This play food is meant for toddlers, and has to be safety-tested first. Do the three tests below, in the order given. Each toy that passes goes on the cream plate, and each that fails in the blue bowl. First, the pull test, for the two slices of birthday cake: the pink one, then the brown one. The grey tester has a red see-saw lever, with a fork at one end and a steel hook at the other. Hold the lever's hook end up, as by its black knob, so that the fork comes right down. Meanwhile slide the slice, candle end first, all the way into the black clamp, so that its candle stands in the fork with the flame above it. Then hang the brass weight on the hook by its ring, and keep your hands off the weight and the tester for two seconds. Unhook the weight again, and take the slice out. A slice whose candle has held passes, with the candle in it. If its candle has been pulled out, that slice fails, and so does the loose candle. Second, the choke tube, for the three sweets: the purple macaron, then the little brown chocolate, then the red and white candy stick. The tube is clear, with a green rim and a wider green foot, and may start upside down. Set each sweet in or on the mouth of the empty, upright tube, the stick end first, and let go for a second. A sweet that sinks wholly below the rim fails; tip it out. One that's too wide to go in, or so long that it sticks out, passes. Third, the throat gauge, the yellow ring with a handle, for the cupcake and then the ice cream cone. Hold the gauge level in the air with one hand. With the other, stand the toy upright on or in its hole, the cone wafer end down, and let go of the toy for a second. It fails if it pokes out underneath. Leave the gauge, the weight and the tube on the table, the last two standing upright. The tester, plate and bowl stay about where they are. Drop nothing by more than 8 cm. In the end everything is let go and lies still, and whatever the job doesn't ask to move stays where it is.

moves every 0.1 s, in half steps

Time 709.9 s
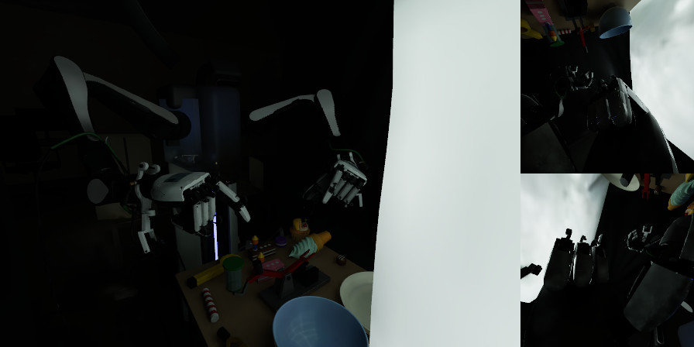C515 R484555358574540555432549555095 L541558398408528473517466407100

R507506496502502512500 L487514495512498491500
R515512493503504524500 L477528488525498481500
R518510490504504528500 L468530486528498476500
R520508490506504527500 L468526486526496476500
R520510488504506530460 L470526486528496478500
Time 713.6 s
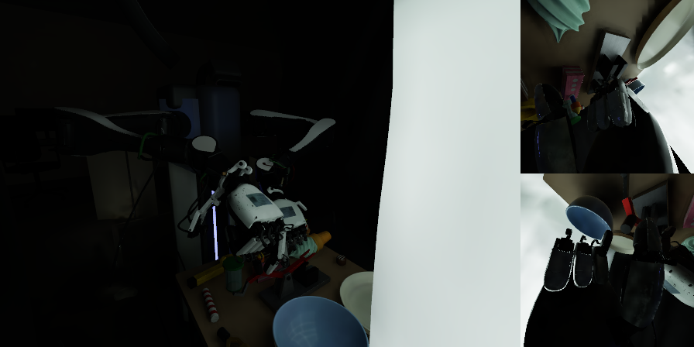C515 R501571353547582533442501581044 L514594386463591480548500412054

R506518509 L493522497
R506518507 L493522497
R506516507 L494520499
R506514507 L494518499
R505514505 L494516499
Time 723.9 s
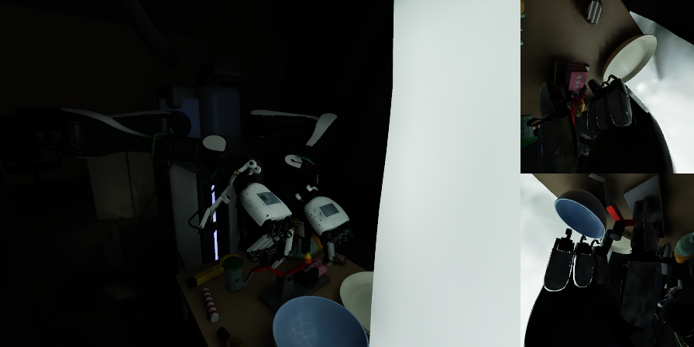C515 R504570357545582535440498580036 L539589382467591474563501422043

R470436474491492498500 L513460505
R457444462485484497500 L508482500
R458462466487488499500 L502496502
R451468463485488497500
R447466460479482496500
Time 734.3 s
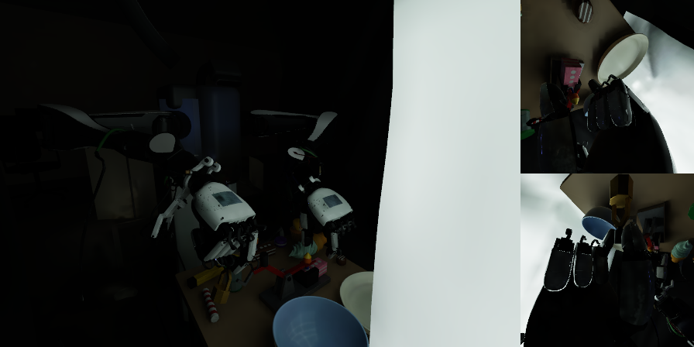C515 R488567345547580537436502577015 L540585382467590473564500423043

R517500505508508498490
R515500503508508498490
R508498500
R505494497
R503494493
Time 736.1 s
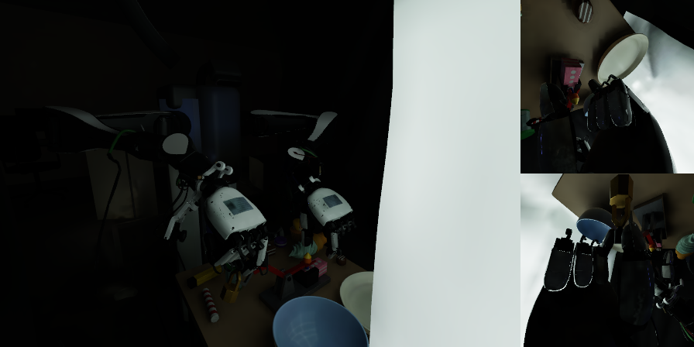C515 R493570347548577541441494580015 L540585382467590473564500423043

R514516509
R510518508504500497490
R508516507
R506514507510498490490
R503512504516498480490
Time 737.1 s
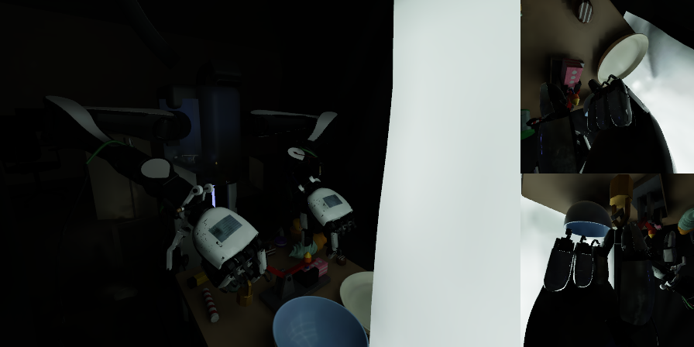C515 R496574348565553554439494579016 L540585382467590473564500423043

R493506497502500498528
R496502501500500500521
R496504499500500500513
R496504499500500500509
R496504499500500502507
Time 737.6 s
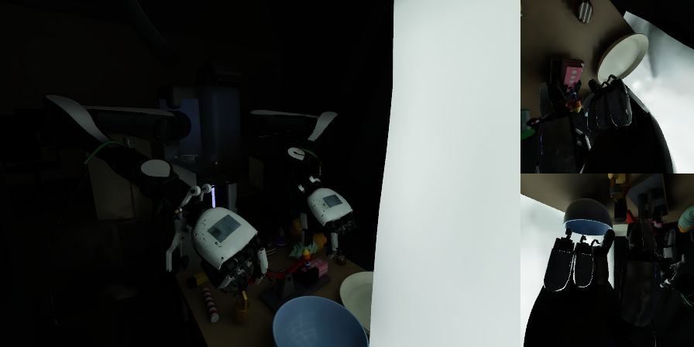C515 R496574348566552555438495579034 L540585382467590473564500423043

R496504501500502502505
R498502500502502500505
hold
hold
hold
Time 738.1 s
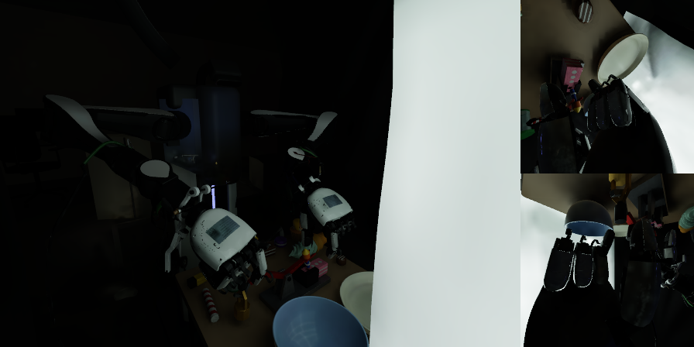C515 R495574348566551555439494579035 L540585382467590473564500423043

hold
hold
hold
hold
R497494496
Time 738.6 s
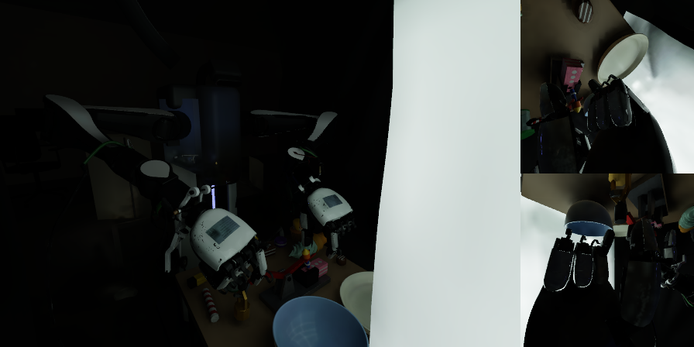C515 R495574348566551555439494579035 L540585382467590473564500423043

R492488493
R490482492
R492480491
R494476493
R495476495
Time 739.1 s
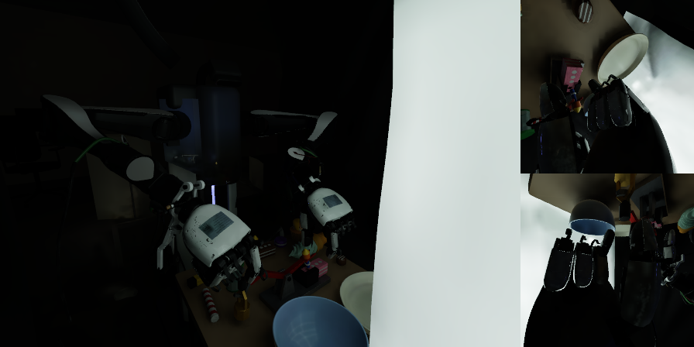C515 R493572346565553554439495579035 L540585382467590473564500423043

R492476493
R492476491
R494484493
R497492495
R499498496
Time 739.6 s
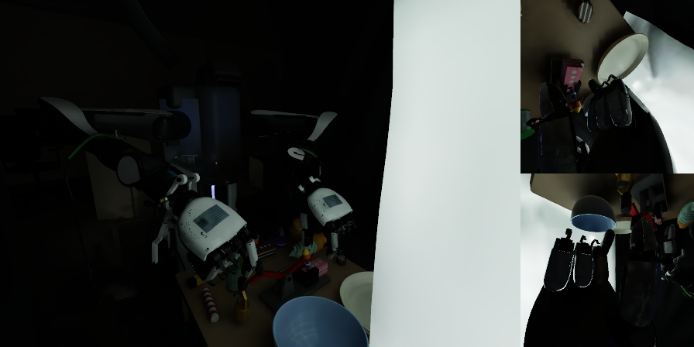C515 R491568346566551555439494579035 L540585382467590473564500423044

hold
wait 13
R500510502497500505500 L500522498500502500500
R503518504493500508500 L499546496500506500500
R505526505490498510500 L498558498
R508528511488496511500 L493556497
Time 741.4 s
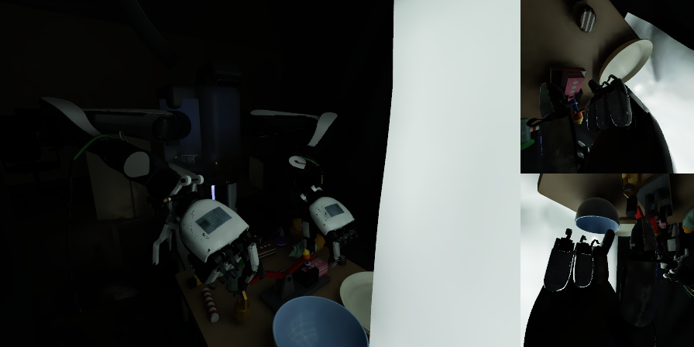C515 R492570344565556551441496580035 L542592382467590472563499422044

R507534513486498513500 L489538496
R507536513487498515500 L491522498
R504528511492496512500 L493508497
R507522513497498505500 L497502496500502500460
R508520511 L498502498500500500460
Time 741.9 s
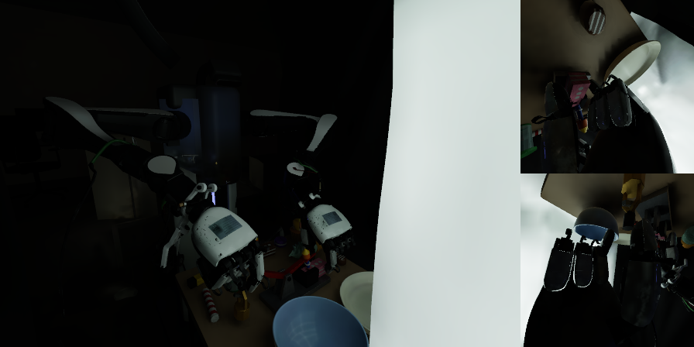C515 R493575345561564547441497581035 L541595382467590473562500422034

R504522509497498505500 L498502498500500500469
R504520509 L498502498500500500474
R506518509 L498502500500500500474
R504516507498498502500 L498502500500500500474
R502514508
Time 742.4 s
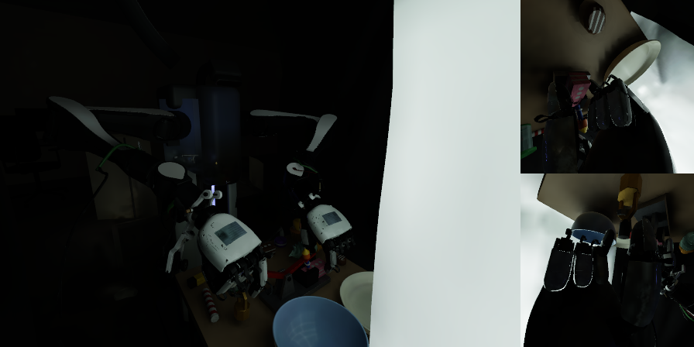C515 R495579346560566546441498580035 L541595382467591473562499422029

R502514508
R501510506500500502464
R501506506500500502464
R501502504500500500478
R500502502500498500489
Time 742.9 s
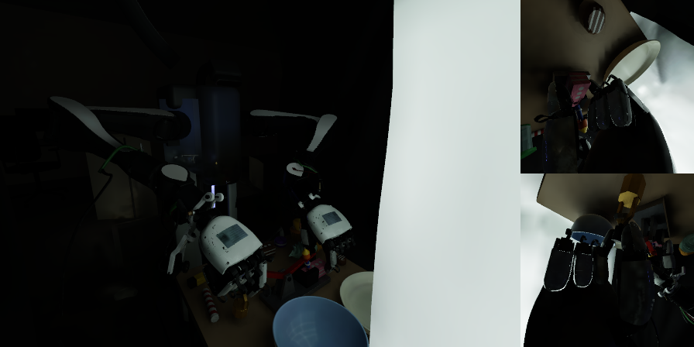C515 R495581347559566546441498581015 L541595382467591473562499422029

R500502502500498500489
R500502502500500500489
hold
hold
hold
hold
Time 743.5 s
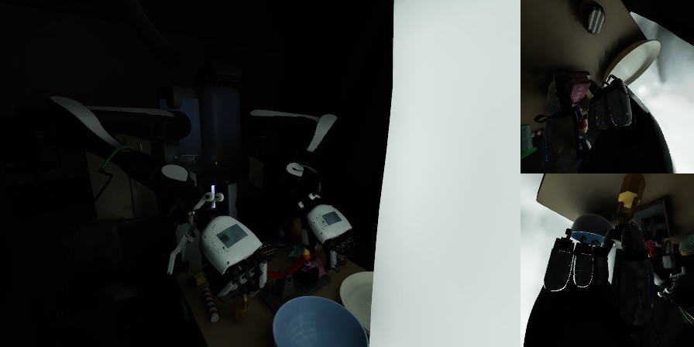C515 R495581347559566545441498580015 L541595382467591473562499422029

R501496506489498508490
R504490509479498517490
R504488511478500521490
R504490509482502522490
R496486499484502520490
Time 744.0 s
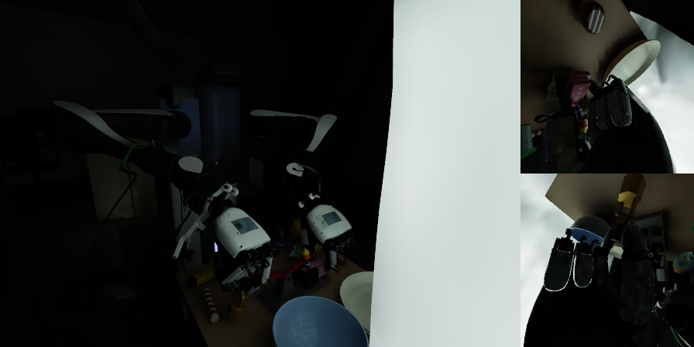C515 R494580348545582535439500579015 L541595381468591473562499422029

R485480489484502520490
R468478474490502512490
R455478462495504505490
R455484450499506494490
R459490441499506486490
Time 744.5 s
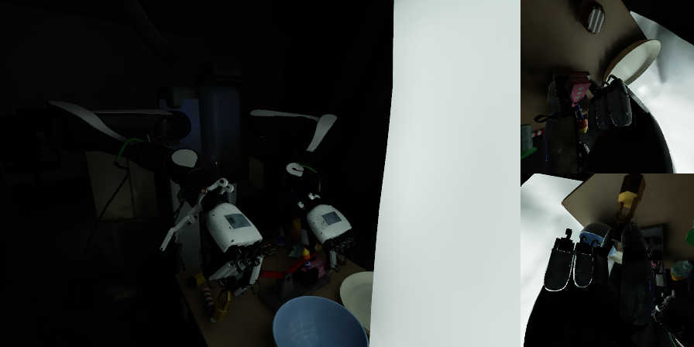C515 R488578343541586531439501579015 L541595381467591473562499422029

R488500443505504476490
R511510447510502471490
R523514452513500475490
R524516460515496483490
R518510470510498488490
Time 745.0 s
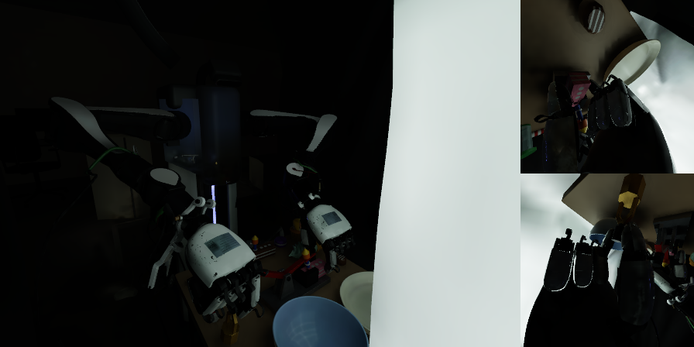C515 R492580334557572539441504580015 L541595381467591473562499422029

R514514477507500494490
R511516483505500497490
R511514483507500496490
R507510486
R504508489
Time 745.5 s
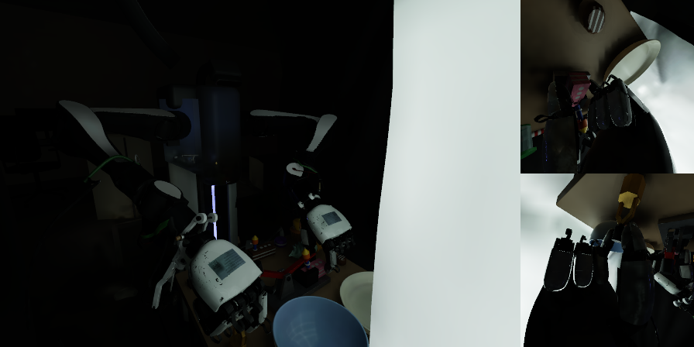C515 R495584331559568544440501580015 L541595381467591473562499422029

R501508494
R499510494500502500490
R498512492
R498508490
R498504492500500500528
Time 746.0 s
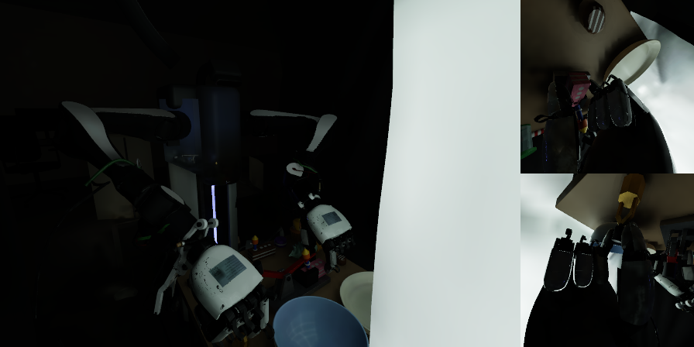C515 R495586331560567544440501580015 L541595381467591473562499422029

R497502495500500500528
R497500496498500500522
R499498496500500500514
R500498498500502500509
R500498498500502500506
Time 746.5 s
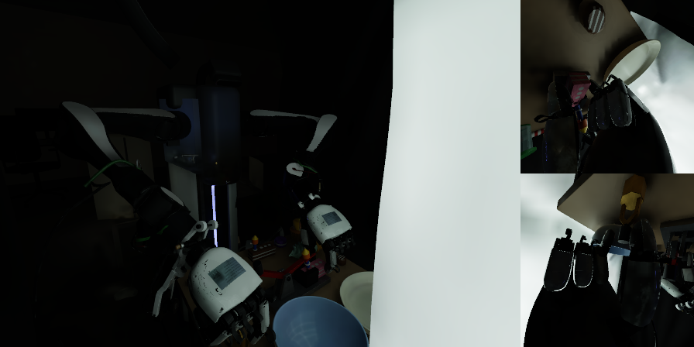C515 R495587330560567544440501580033 L541595381467591473562499422029

R500498500500500500505
R500498500500500500505
hold
hold
hold
